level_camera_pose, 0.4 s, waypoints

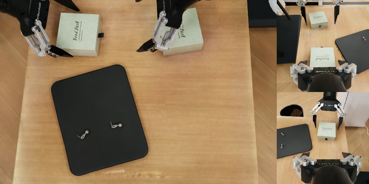R -27 627 314, -58 82 -2, -3 0 100, 101. L -153 665 319, 58 82 -4, -7 0 -100, 100. Camera 1160, -4 96 28, 100 4 0
R493657328442582498497500600101 L462666330558582496493500400100

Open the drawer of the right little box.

R507656330442582499498500600102 L460659330558582496493501400081
